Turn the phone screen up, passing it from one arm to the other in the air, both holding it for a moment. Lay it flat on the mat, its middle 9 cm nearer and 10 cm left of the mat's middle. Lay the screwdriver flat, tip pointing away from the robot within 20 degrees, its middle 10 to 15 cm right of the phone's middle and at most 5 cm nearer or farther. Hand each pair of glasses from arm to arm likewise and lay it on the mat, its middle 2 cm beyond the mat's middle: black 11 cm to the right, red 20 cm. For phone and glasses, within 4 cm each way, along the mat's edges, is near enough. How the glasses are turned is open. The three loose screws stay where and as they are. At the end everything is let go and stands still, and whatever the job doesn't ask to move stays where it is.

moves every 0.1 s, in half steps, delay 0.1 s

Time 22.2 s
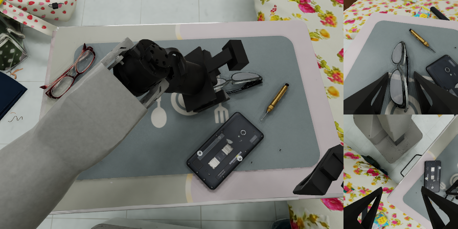C573 R550592241473594478432497573089e643511184 L524621301568572517524500403057e418584209

R455520525 L498432500
R447520530 L491422505
R466514520 L489446509
R468514520 L481470510
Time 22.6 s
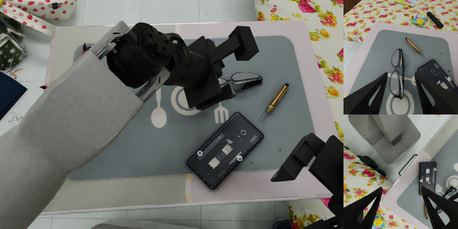C573 R543595246473594478431497572089e639516192 L524609300568572516524499403062e417583210

R466518522 L476486505
R461520527 L470490504
R453518526 L468490504e485500490
R456518523 L470494504e488502487
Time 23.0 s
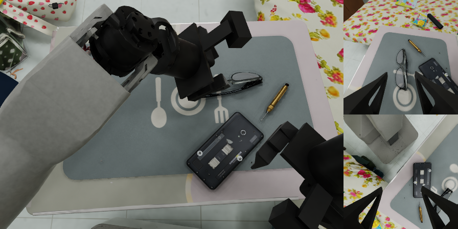C573 R537598251473594478431497573089e636521199 L520605302568571516524500403062e413582212

R462520523 L476500501
R464520520e473534525 L480502498
R464520518e473534523 L478500499
R465520514 L486502498
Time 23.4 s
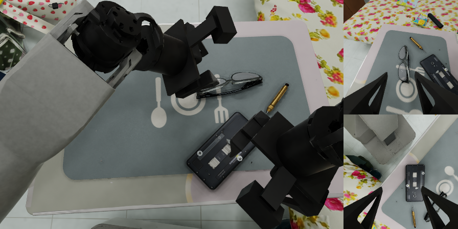C573 R530601256474594479431497572089e631526206 L515604303568572517524500403062e411582211

R467520514 L492500501
R472518517
R472518515
R473520513
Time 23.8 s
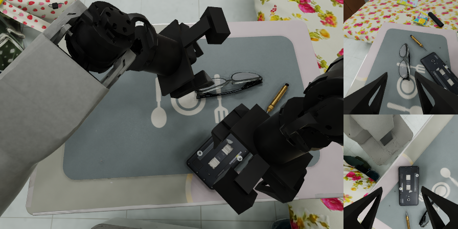C573 R525604259473594478431497572089e627530210 L514604303567572517524500403062e410582210

R475520513 Le509506491
R477520511 Le509506489
R479520511
R487514506 L504500498
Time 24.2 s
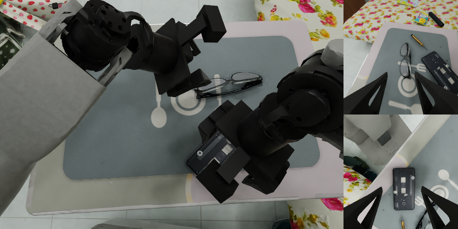C573 R520608262474594478431498572089e622533214 L512604304567572517524500403062e411582209

R490514503 L504500498
R492514503
R493516505
R492512501
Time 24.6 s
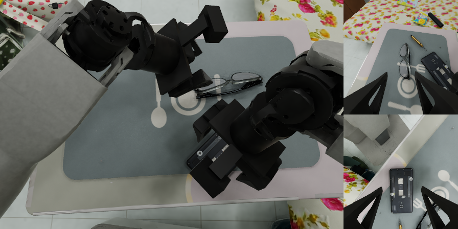C573 R519610263474594478431498572089e621534215 L513604303568572517524500403062e411582209

R494512499
R496514500
R498518500 Le511506491
R498512498 Le511506491
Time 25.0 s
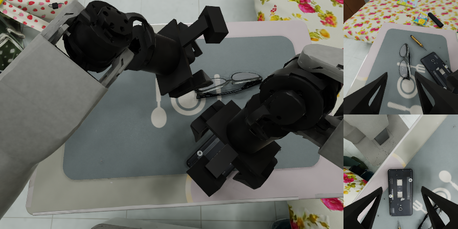C573 R518612263474594478431498573089e620535215 L513604303568572517524500403062e411583209

R498506498
hold
hold
hold
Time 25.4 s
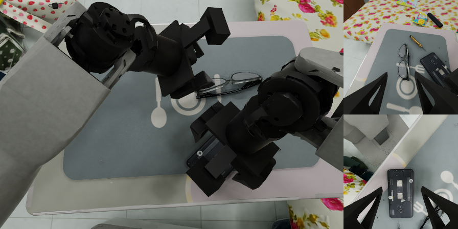C573 R518613263474594478431498573089e619536215 L514604303568571516524500403062e413583208

hold
R498508498
R500512496500498502500
R500510496
R501512494
R502512496
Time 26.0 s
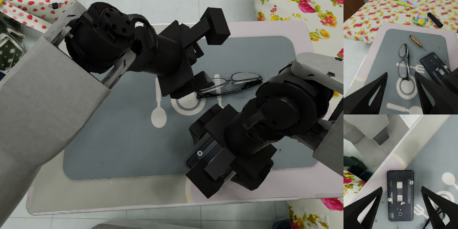C573 R518615262473594478431497572089e619537215 L514604303568572516523500403062e413583208

R502510496
R500512498
R500514500
R500510500
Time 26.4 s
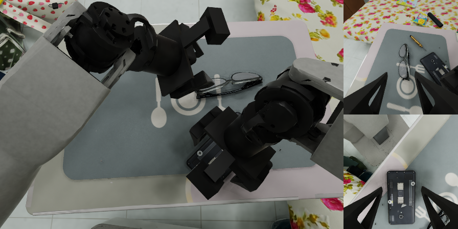C573 R518617262473594478431497572089e619537215 L514604303568572517524500403062e413583208

R500512498
R500514500
R500512500
R500510498
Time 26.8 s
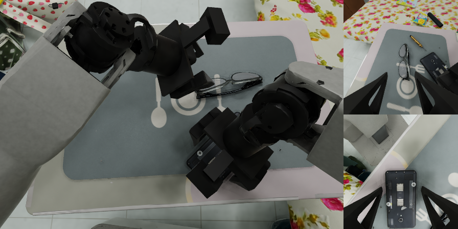C573 R518619262473594478431497572089e618538215 L514604303568572517524500403062e413583208

R500510498
R498510500
R500512498
R500512500
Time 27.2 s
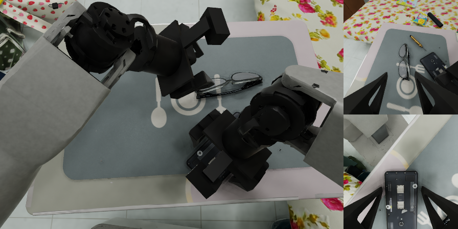C573 R518621262473594478431497572089e618539215 L514604303568572516524500403062e413583208

R500512498
R500512498
R500500500
hold
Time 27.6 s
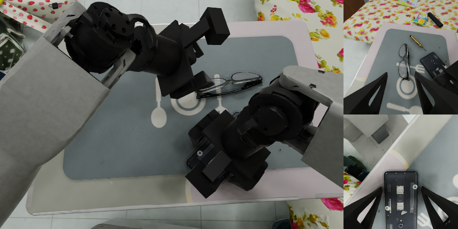C573 R518622262473594478430497572089e618539215 L514604303568572516524500403062e413583208

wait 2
R500502500500500500460
R500502500500500500460
R498500502500500500460
R498500502500500500460
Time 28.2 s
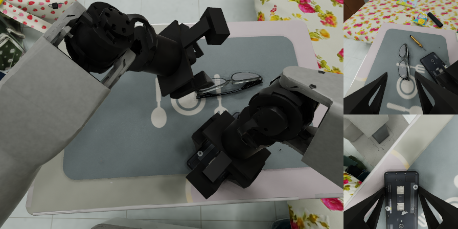C573 R518622262474594477430498572075e618539215 L514604303568572516524500403062e413583208

R498500502500500500460
hold
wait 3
R498476500 L494494497503502492528
R498450502 L487490493504504485528
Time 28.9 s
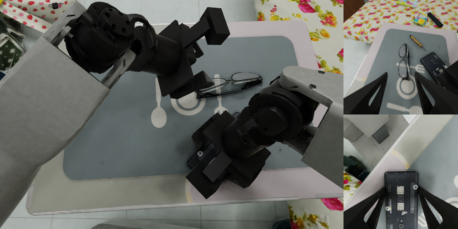C573 R518622262474594477430498572075e618539215 L514604303568572516524500403062e413583208

R496428502495504507490 L480488486503506477516
R496414515491508513490 L478490482503508475500
R502428518491510511490 L476492485504506479500
R500444514486512514490 L474490483503508475500
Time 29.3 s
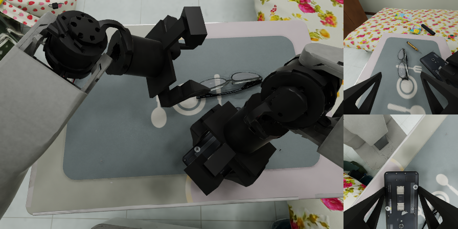C573 R516612262468591475433496574075e619536215 L511600302579560516519501402089e411584203

R489450513479516523490 L473480479504512467500
R488458518477518527490 L467480480504510465500
R490464521479520527490 L465484480504510465500
R490470515479518529490e501520476 L469488479502510466500
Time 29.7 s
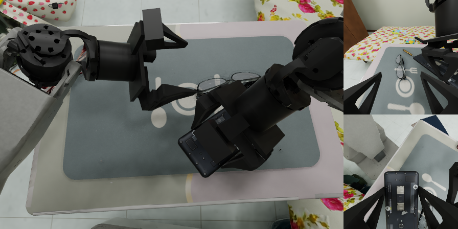C573 R513599267449580469443496582075e621536214 L505594298592538512512502401089e407585195

R489468513479518531490e499522474 L470488481500510468500
R489470513479518531490 L472486483500508470500
R489472511481518530490 L474484485500508470500
R488468516484518532490 L476486487501508472500
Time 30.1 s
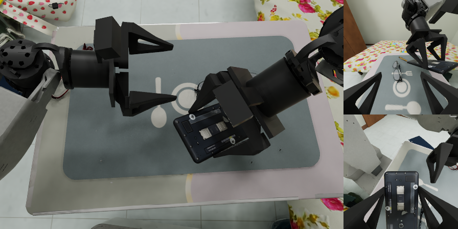C573 R510593271429563467456497590075e621539210 L498590295599516505505502400089e406586191

R488464518486518534490 L478486486499508472500
R488464518486520534490 L478484488499508472500
R490466515488518534490 L479486490499508474500
R489466513488518534490 L478484488499508472500
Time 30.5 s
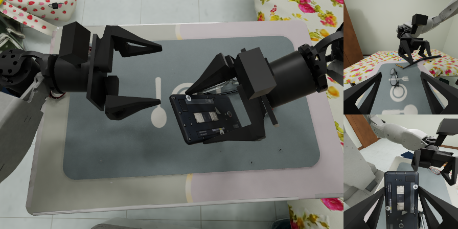C573 R507587275414544473468496595075e621542206 L494587292600498499499503400089e407586189

R488466516490518533490 L476480487498508468500
R488466516492518535490 L485482490497508472500
R488464516494518537490e485534472 L497486490497506476500
R488464516494518537490e483538472 L511484493498504484500
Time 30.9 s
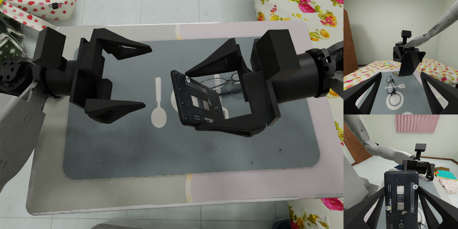C573 R505579280403518486485496599075e620546201 L489582289597476492493503400089e411587188

R483466512494516537490 L518486498499502492500e499500506
R481468510496514535490 L514492498e485496508
R483468512498514532490 L504498500
R489474509499510524490 L497498506
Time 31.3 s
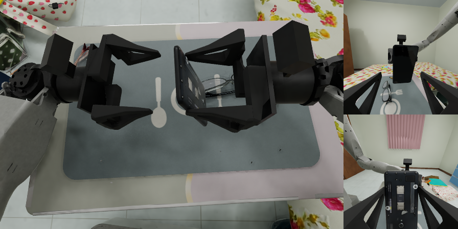C573 R503574283400494499499497600075e617553196 L492582287595471490490502400089e412587188

R493478507500508520490 L497496508
R495476509502508518490 L501496506
R495476511502508518490 L500496504e485496508
R495480507502506516490 L500496504e481494508
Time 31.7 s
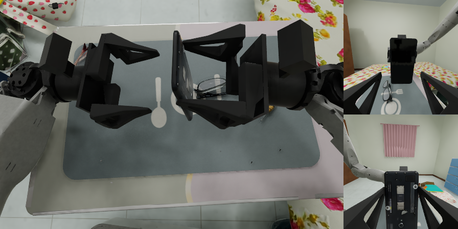C573 R501570285402481506506497600075e614556194 L492581287595470491491502400089e411587188

R496484502501504512490
R496484502501504512490
R497480508502504514490
R497482506501504512490
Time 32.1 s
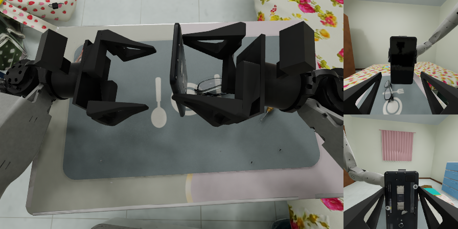C573 R500568286404475509510497599075e612558193 L491581288595471491491502400089e409586190

R498488500
R502492500
R502490500
R502488500
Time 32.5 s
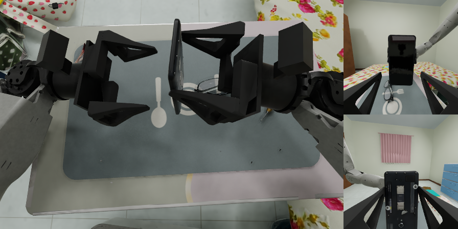C573 R500568287405471511513498599075e611560193 L491581288595471491491502400089e409586189

R502492500
R500494498
hold
hold
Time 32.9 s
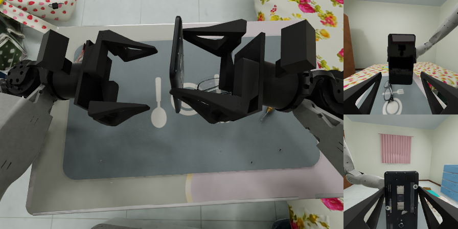C573 R500567287405470511512498599075e611560193 L491581288595471491491502400089e409586189

hold
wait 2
L510496497
L520492496500498500500
L525490493
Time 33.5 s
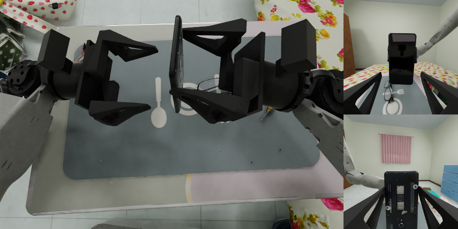C573 R500566287405470511512498599075e611560193 L492580288595471492492502400089e409586189

L525490491500498500500
L527492493
L524494495
L516498496
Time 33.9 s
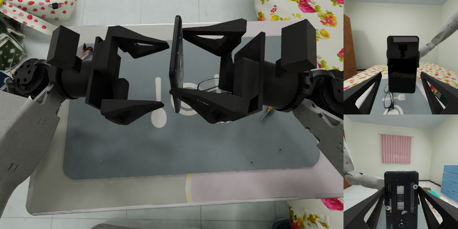C573 R500566287405470511512498599075e611560193 L496578288595470493493503400089e411587189

L512498497
L512498497
L516498496
L518498496
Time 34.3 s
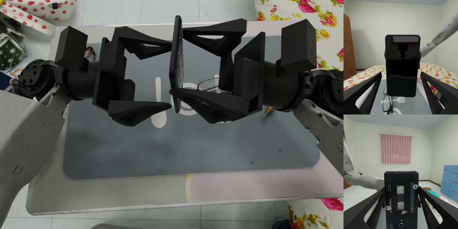C573 R500566287405470511512498599075e611560193 L499578288595470493494502400089e412587189

L516496496
L514496496
L508498497500500500460
L504500500500500500460
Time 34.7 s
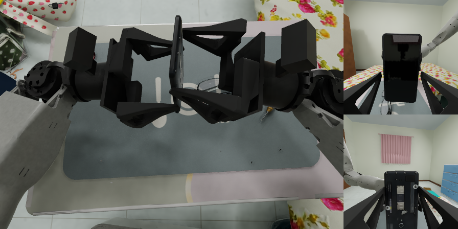C573 R500566287405470511512498599075e611560193 L501577287595470493494502400082e413587189

L502500498500500500460
L500502498500500502460
L500502498500500502460
hold
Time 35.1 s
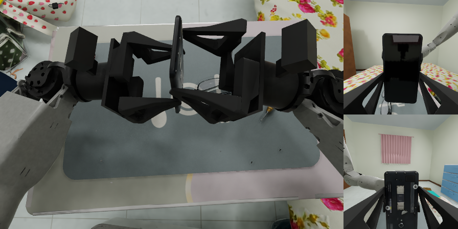C573 R500566287405470511512497599075e611560193 L502577287595470493494502400075e413587189

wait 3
R500502500500500498515
R500502500500500498515
R500502500500500500514
L500494502
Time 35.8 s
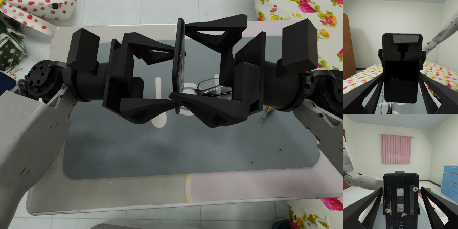C573 R500566287405469511512497599087e611560193 L502578287596472493493503400075e413587189

L500496502
hold
hold
R522508497 L496504496501502506490
R544514495 L493510495502502516490
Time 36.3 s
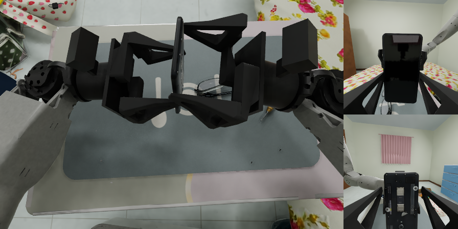C573 R500566287405469511512497599089e611560193 L502577287596472493494502400075e413587189

R562524497500496496500 L491520491503504528490
R574536499499492490500 L483526490504504534490
R551524502499496492500 L485516496503502524490
R539522507498490486460 L485514496503502526490
